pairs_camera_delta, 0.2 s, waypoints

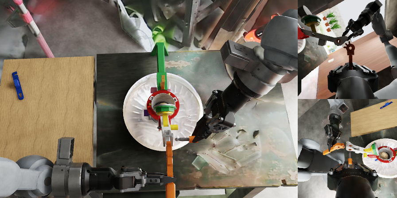R 102 84 801, -49 63 60, -1 -69 72, 14. L 47 169 766, 100 -1 1, 1 -1 -100, 12. Camera 959, 0 -44 -90

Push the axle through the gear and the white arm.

R: position x=+0 y=-1 z=+0 rotation rx=+0.2 ry=+0.0 rz=-0.2 grip=-14 | L: position x=-2 y=-2 z=+3 rotation rx=+0.1 ry=+0.0 rz=+2.3 grip=-12
